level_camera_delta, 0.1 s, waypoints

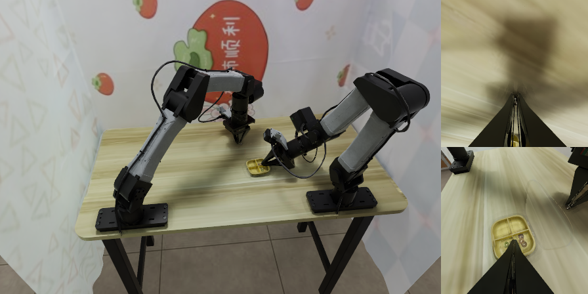R 149 697 715, -80 60 3, 7 5 100, 0. L 63 711 853, -1 100 -3, 81 2 59, 8. Camera 724, 0 66 75, 100 0 0

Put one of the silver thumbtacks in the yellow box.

R504506501500502496500 L499498499499500501492
